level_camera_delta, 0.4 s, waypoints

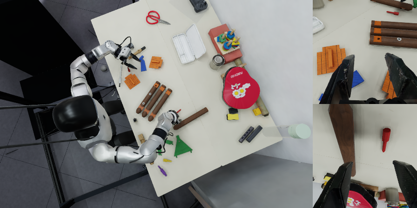R 117 966 111, 44 88 17, -57 13 81, 53. L -108 918 401, 82 37 -43, -46 0 -89, 42. Camera 1040, 0 98 19, 100 0 0

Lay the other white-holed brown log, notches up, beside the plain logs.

R532504482508504501501 L500500500500500500502
